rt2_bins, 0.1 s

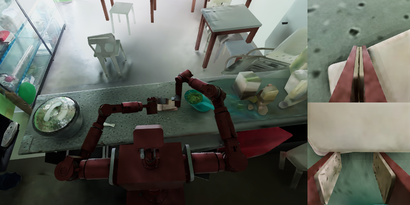R 514 -224 25, -2 -8 -100, 98 -22 0, 32. L 539 -91 31, 48 -28 -83, -23 -96 19, 0. Camera -178 -21 1124, 55 -1 -84, -5 -100 -2

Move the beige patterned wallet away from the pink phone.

0 128 131 127 132 127 129 149 128 128 128 128 128 128 255
